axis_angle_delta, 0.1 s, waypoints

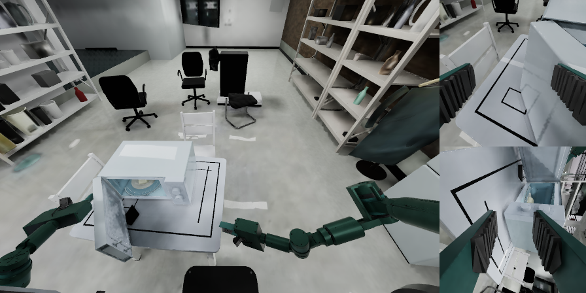R 295 -18 165, 35 86 -37, 15 34 93, 34. L 377 625 249, 81 30 -50, 34 -94 0, 76. Base. Camera 60 -5 877, 73 1 -69, 1 -100 -1

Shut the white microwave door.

right position: 0.0 0.0 0.0; rotation: -0.39 0.11 -0.92 0.4
left position: -0.1 -0.6 0.0; rotation: 0.28 -0.96 0.05 2.8; gripper: 7.6
base: 0.0 0.0 0.0
